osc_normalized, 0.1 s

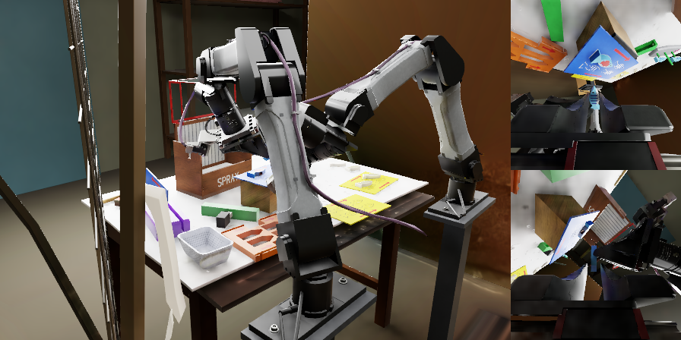R 294 61 166, 90 -3 -43, 35 63 70, 28. L 333 73 157, -11 -45 -88, 72 -65 24, 20. Camera -345 777 427, 68 -67 -31, -71 -71 -1

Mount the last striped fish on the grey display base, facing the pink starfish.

[0.013, -0.001, -0.007, 0.000, 0.000, 0.000, 0.37, 0.000, 0.000, 0.000, 0.000, 0.000, 0.000, 0.80]
